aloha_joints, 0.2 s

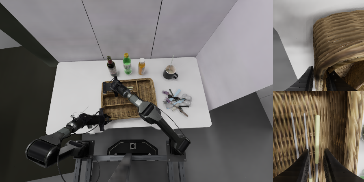R joints 48 153 -139 -10 63 -43, 422 106 44, 31 15 -94, 95 3 32, 19. L joints -21 81 -19 -68 28 -52, 175 140 68, 15 -52 -84, 99 7 13, 17. Camera 29 -39 1012, 35 -1 -94, -2 -100 1
[-0.375, 1.407, -0.340, -1.181, 0.491, -0.900, 0.17, 0.845, 2.673, -2.421, -0.177, 1.099, -0.750, 0.19]

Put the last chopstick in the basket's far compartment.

[-0.375, 1.407, -0.340, -1.181, 0.491, -0.900, 0.08, 0.846, 2.576, -2.410, -0.173, 1.125, -0.766, 0.20]
